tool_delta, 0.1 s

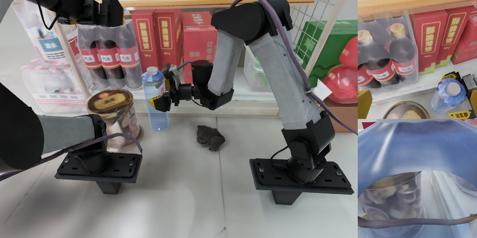R -98 366 553, -98 11 14, 14 2 99, 93. L -203 111 517, 25 50 83, 96 0 -29, 94. Camera 410, -2 67 75, 100 4 0

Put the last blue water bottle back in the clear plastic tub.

R500500500500500499460 L500500500500500500499
